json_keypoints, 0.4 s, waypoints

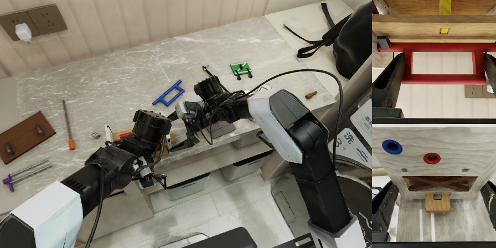R 426 -50 39, 2 92 -39, 100 -2 0, 90. L 410 35 103, 69 -2 -72, 3 100 0, 87. Camera 81 10 675, 49 -16 -85, -31 -95 0
{"right": {"points": [423.4, -160.5, 86.0, 371.1, -48.9, 39.0, 480.9, -51.5, 38.8]}, "left": {"points": [327.2, 37.2, 189.2, 411.6, 88.1, 102.5, 408.8, -18.5, 102.7]}}

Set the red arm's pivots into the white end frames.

{"right": {"points": [422.9, -155.7, 84.5, 390.6, -44.5, 37.9, 459.3, -45.7, 37.9]}, "left": {"points": [326.2, 35.4, 190.0, 410.5, 65.0, 103.5, 408.7, -0.4, 104.1]}}
